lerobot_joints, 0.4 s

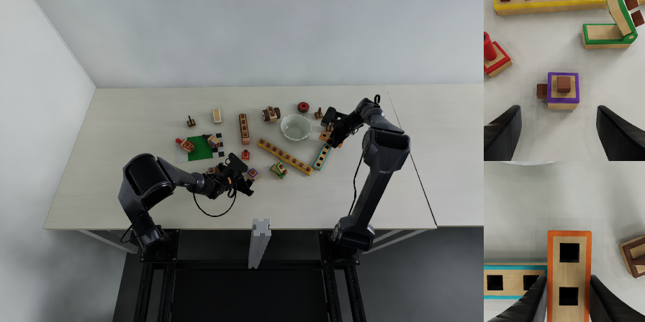R joints -11 126 -86 20 54 -86, 433 -345 40, 12 22 -97, 87 -49 0, 31. L joints -54 102 -32 -17 -21 10, 249 15 53, 49 -49 -72, -70 -71 0, 62. Camera -170 16 934, 48 1 -88, 2 -100 0
{"right_j1.pos": -10.5, "right_j2.pos": 125.6, "right_j3.pos": -86.4, "right_j4.pos": 19.9, "right_j5.pos": 53.6, "right_j6.pos": -85.9, "right_grip.pos": 31, "left_j1.pos": -54.4, "left_j2.pos": 102.2, "left_j3.pos": -31.7, "left_j4.pos": -17.5, "left_j5.pos": -21.1, "left_j6.pos": 9.5, "left_grip.pos": 62}

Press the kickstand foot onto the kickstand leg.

{"right_j1.pos": -10.5, "right_j2.pos": 127.8, "right_j3.pos": -85.6, "right_j4.pos": 20.0, "right_j5.pos": 52.8, "right_j6.pos": -87.1, "right_grip.pos": 0, "left_j1.pos": -54.4, "left_j2.pos": 102.2, "left_j3.pos": -31.7, "left_j4.pos": -17.5, "left_j5.pos": -21.1, "left_j6.pos": 9.5, "left_grip.pos": 63}
